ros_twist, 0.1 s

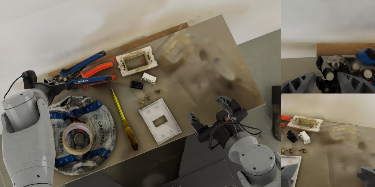R 261 -213 140, 81 11 -58, 15 -99 3, 79. L 499 187 84, 45 -19 -87, -6 -98 19, 26. Camera 119 40 1276, 21 -8 -97, -36 -93 0

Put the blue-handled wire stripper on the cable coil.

right_twist: {linear: {x: 0.000, y: 0.000, z: 0.000}, angular: {x: 0.00, y: 0.00, z: 0.00}}
right_gripper: {position: 0.079}
left_twist: {linear: {x: 0.000, y: 0.005, z: 0.001}, angular: {x: 0.00, y: 0.00, z: 0.00}}
left_gripper: {position: 0.000}
